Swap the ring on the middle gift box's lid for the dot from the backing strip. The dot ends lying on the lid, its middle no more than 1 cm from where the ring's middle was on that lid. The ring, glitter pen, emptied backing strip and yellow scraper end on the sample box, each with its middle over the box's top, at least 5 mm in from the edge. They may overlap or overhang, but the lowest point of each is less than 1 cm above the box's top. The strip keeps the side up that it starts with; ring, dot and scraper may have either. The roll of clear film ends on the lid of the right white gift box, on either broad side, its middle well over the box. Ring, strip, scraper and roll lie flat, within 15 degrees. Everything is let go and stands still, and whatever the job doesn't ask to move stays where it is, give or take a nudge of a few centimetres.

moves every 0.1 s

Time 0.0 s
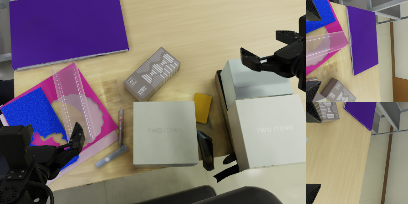C571 R568659350463557573589499546108e594651231 L439662294498559581600498504108e438649172

R491501493498500503481
R482502487496499505481
R474501482493498503474
R470501480490497500483
R470499482494495500491
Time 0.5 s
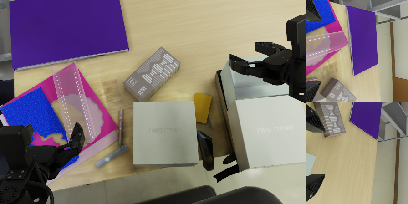C571 R558661342459564565587507548080e593651234 L439662294498559581600498504108e438649172

R483497491495498499500
R484501487492500497491e549471521
R484501483490501495491e551466530
R474499475488500496493e542468535
R468495468486499495489e535468539
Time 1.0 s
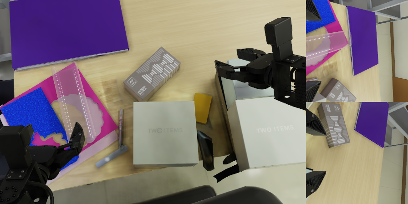C571 R548664338458569559586509550070e603645239 L439662294498559581600498504108e438649172

R464495462485498493491e538462541
R463496459484497492493e540456543
R464500457483497490488e536452546
R469506458483498487490e526454548
R473510463484498486493e512462546
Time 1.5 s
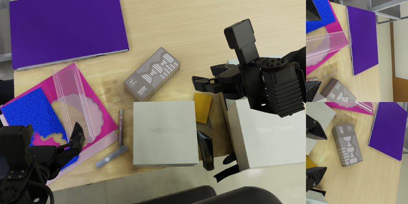C571 R531663323464583543585509552054e612631256 L439662294498559581600498504108e438649172

R473509472489497488489
R471504479493497490490
R469502479493496491493e480486536
R468502479493496491488e486468544
R472503481494497489490
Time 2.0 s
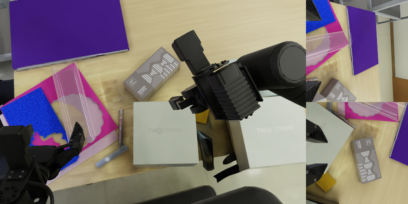C571 R517666310478594528584503555040e605621275 L439662294498559581600498504108e438649172

R475503482495497488493
R475508482493497490490e472467537
R476514482492497492492
R478517482491498494494
R485522483492498495500
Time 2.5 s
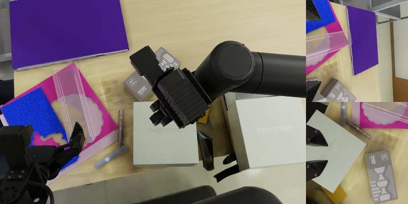C571 R506672299492599514581499558028e592610289 L439662294498559581600498504108e438649172

R491524488493499495500e482493510
R494523490494499496500e485490510
R497517495496499496500
R498513496497499497500
R498511496497499498500e492489506
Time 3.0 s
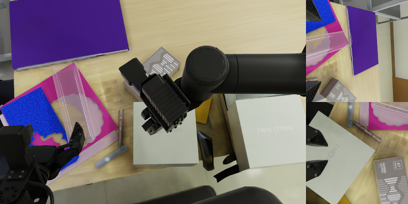C571 R503681295497600504580500559028e585608292 L439662294498559581600498504108e438649172

R498509496497499499500e494485508
R501507500
R500507499499500498500
R499507498e493488506
R499507498498500499500e493484507
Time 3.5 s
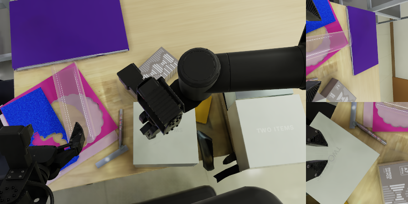C571 R503685293499600501580500560028e582604295 L439662294498559581600498504108e438649172

R501505501
R501503501
hold
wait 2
R500504501
R501506502
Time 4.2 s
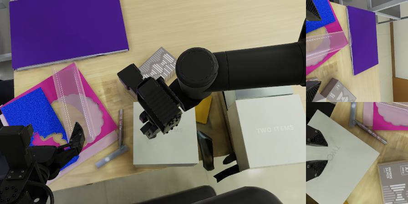C571 R503687294500600501580500560028e581602296 L439662294498559581600498504108e438649172

R501505500
R501506500e495491504
R501507500499499499500e495489504
R503504504
R501504502
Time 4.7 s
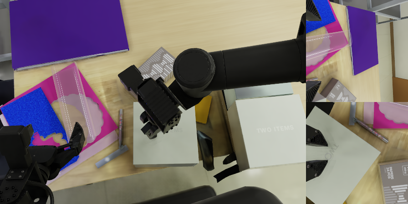C571 R503690294500600500580500560028e580600296 L439662294498559581600498504108e438649172

R501506501
R501505500
R501506499e498495502
R500507500e497495502
R501504502
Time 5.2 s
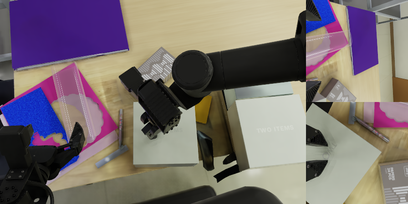C571 R504693294500600500580500560028e579599297 L439662294498559581600498504108e438649172

R501505501
R500506500
R500505499
R500504499
R500504499
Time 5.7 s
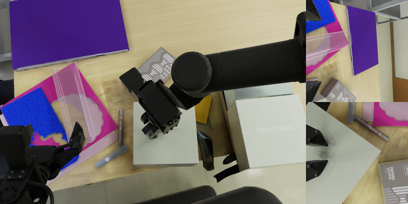C571 R504694295500600500580500560028e579600297 L439662294498559581600498504108e438649172

R500504499
R500504499
R500504499
R500505499
R500505499
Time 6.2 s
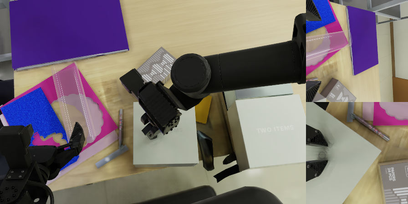C571 R504696295500600500580500560028e578600297 L439662294498559581600498504108e438649172

R501504499
R500500500
hold
R500499500
hold
R500500500
R500501500
R500501500500500500481
R500501500500500500481
R501501501500500500486
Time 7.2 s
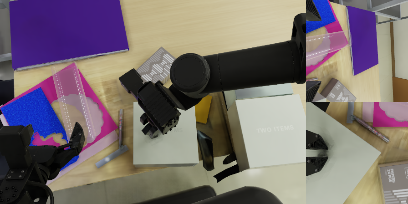C571 R503696295500600500580500561014e578600297 L439662294498559581600498504108e438649172

R502501501501500500495
R502501501501500500495
R502501500
R502497500500501499505
R502492500
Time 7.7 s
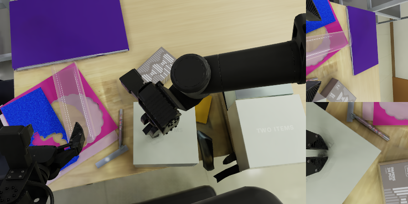C571 R504695295501600500580499560014e578600297 L439662294498559581600498504108e438649172

R500485500
R498479500
R496485501
R497493501
R498497500
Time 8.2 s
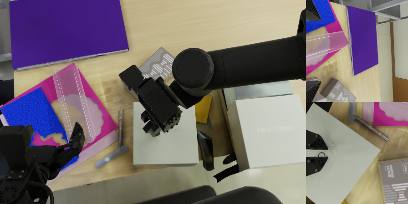C571 R504691295501600500580499560014e579598297 L439662294498559581600498504108e438649172

R498497500
R498497499
R498498499
R498498500
R498499500
hold
